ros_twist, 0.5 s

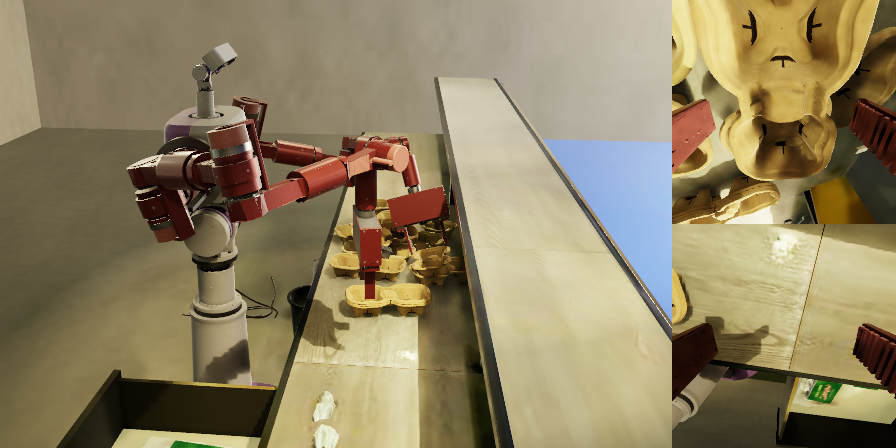R 436 -335 184, 3 0 -100, 18 -98 1, 92. L 582 145 88, 28 -26 -93, 96 1 28, 92. Camera 515 -1777 851, -10 93 -34, 99 10 0

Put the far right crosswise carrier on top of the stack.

right_twist: {linear: {x: 0.000, y: 0.000, z: 0.000}, angular: {x: 0.00, y: 0.00, z: 0.00}}
right_gripper: {position: 0.092}
left_twist: {linear: {x: 0.011, y: -0.007, z: -0.024}, angular: {x: 0.00, y: 0.11, z: -0.02}}
left_gripper: {position: 0.092}
